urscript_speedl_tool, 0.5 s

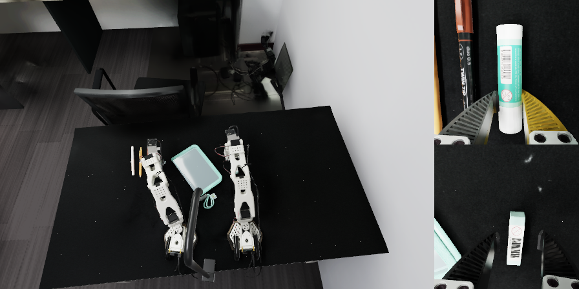R 55 932 461, -1 100 7, 98 -1 22, 33. L -268 962 452, -9 95 29, 99 6 11, 18. Camera 976, -2 87 49, 100 2 0

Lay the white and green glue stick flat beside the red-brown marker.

speedl(in_tool([-0.011, 0.005, 0.049, 0.00, -0.06, 0.09]), a=5) # right
rq_move(181) # right
speedl(in_tool([0.007, -0.009, -0.010, 0.02, 0.01, -0.03]), a=5) # left
rq_move(191) # left
